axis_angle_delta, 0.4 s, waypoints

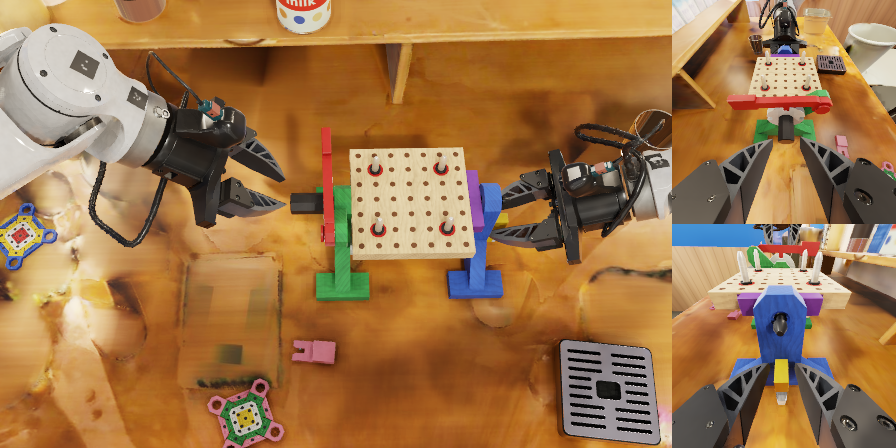R 419 -183 65, 2 87 -49, 100 -3 0, 31. L 424 98 163, -2 -69 -72, -100 1 1, 43. Camera 94 39 784, 42 -1 -91, -4 -100 0

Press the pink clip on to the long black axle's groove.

right position: -0.1 0.0 0.0; rotation: -0.81 0.53 -0.27 1.0; gripper: 3.2
left position: 0.0 0.6 -0.7; rotation: -0.52 -0.79 -0.33 0.9; gripper: 0.5
